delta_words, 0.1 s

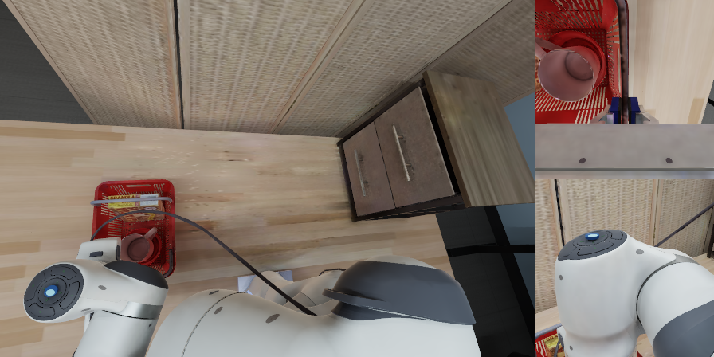R -171 708 -68, 0 100 -7, 12 -7 -99, 9. Camera 868, 28 91 31, 96 -30 0

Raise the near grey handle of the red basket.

R left 1 up 10 away 4 tipnear 9 ccw 1 tipright 1 close 9
